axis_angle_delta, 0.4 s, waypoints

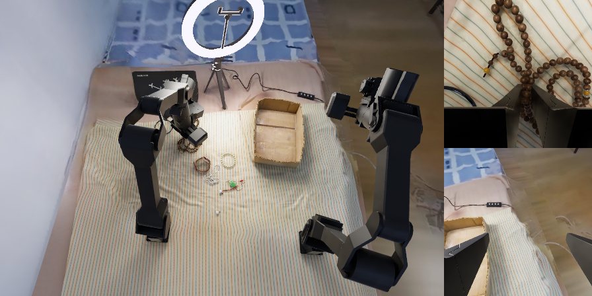R 312 -312 270, 70 -21 -69, -26 -96 3, 86. L 346 197 12, 1 -1 -100, -64 -77 0, 8. Camera -138 40 831, 47 2 -88, 7 -100 2

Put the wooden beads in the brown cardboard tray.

right position: -1.2 -2.2 0.0; rotation: 0.00 -0.01 -1.00 4.4
left position: 0.0 0.0 0.0; rotation: -0.88 -0.20 0.43 0.2; gripper: 0.0
